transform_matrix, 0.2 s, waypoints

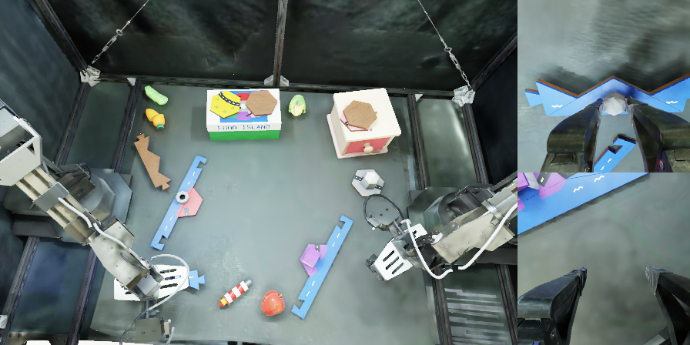R -100 -269 60, 11 24 -96, 64 -76 -12, 60. L -189 239 44, 0 1 -100, -22 98 1, 22. Camera -271 19 890, 41 1 -91, 5 -100 1
right matrix: 0.760 0.642 0.108 -0.100 0.605 -0.758 0.244 -0.269 0.238 -0.120 -0.964 0.060; gripper: 0.060
left matrix: -0.975 -0.221 -0.003 -0.189 -0.221 0.975 0.013 0.239 0.000 0.014 -1.000 0.044; gripper: 0.022

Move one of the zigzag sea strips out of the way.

right matrix: 0.759 0.642 0.107 -0.101 0.605 -0.757 0.245 -0.268 0.238 -0.121 -0.964 0.060
left matrix: -0.984 -0.177 -0.011 -0.194 -0.178 0.984 0.005 0.251 0.010 0.007 -1.000 0.044; gripper: 0.000
